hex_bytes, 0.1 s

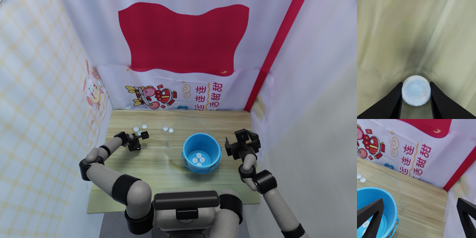R 249 750 399, -11 35 93, 93 -29 22, 89. L -266 1164 544, 24 97 9, 39 -1 -92, 33. Camera 1179, 0 84 54, 100 1 0

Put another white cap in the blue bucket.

8008008008008008000238158177AB800800800C5D
